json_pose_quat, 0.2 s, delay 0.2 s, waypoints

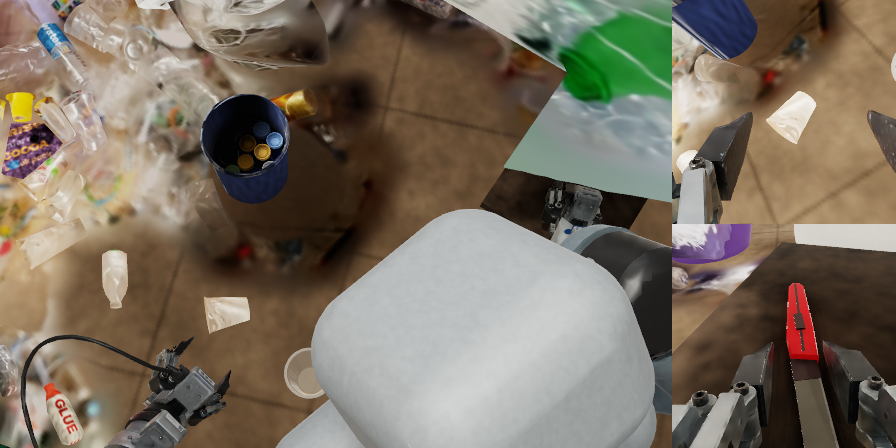R 175 -536 162, 56 -72 -42, -79 -61 0, 34. L 304 123 222, 33 -67 -66, -93 -14 -33, 74. Camera 23 107 1484, 24 -20 -95, -64 -77 0
{"right": {"position": [0.175, -0.536, 0.162], "rotation": [0.236, 0.756, -0.370, 0.486], "gripper": 0.034}, "left": {"position": [0.304, 0.123, 0.222], "rotation": [0.134, 0.648, -0.640, 0.391], "gripper": 0.074}}

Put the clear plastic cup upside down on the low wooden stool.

{"right": {"position": [0.189, -0.452, 0.193], "rotation": [0.203, 0.782, -0.322, 0.493], "gripper": 0.046}, "left": {"position": [0.221, 0.081, 0.150], "rotation": [0.207, 0.716, -0.562, 0.358], "gripper": 0.081}}
